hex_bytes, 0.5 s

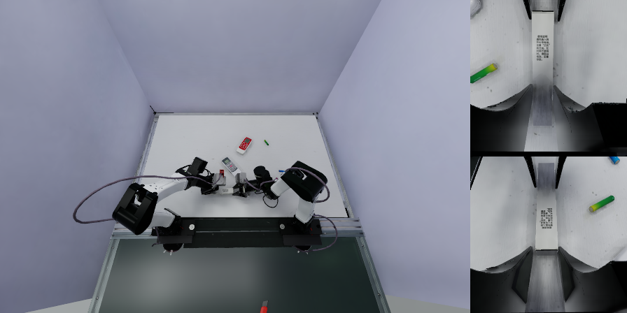R 1 939 354, -95 33 -3, -3 -1 100, 32. L -96 920 353, 68 73 3, 4 0 -100, 26. Camera 957, 1 85 52, 100 -1 0

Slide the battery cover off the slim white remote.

80581D7FE7DD8077F5C4E800800800800800800FFF
